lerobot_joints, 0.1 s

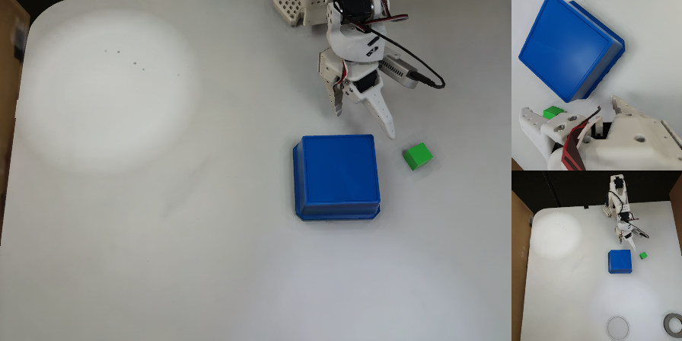R joints -6 -15 34 51 31, 215 24 57, 34 3 -94, -79 -54 -30, 82. Camera 474 -108 610, -33 0 -94, 8 100 -3
{"j1.pos": -5.9, "j2.pos": -14.8, "j3.pos": 33.9, "j4.pos": 51.3, "j5.pos": 30.7, "grip.pos": 72}

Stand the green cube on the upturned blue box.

{"j1.pos": -10.3, "j2.pos": -12.4, "j3.pos": 26.5, "j4.pos": 55.7, "j5.pos": 42.9, "grip.pos": 63}
